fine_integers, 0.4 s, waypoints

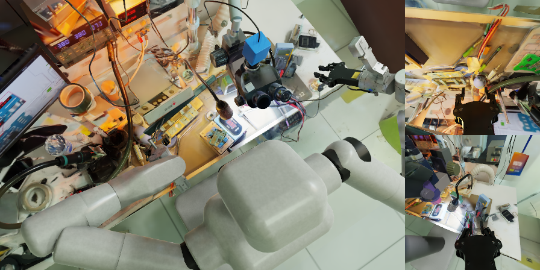R 251 -440 232, 74 31 -60, 36 -93 -3, 23. L 362 142 97, 49 -1 -87, -9 99 -6, 60. Camera 75 125 1131, 21 -13 -97, -52 -85 0
25121,-43997,23160,-26077,-4640,-12971,2305,36220,14150,9734,-1342,26232,-515,6037

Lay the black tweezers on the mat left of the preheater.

25109,-44010,23135,-26080,-4655,-12973,2224,32377,22544,9166,-7454,27012,1314,6081
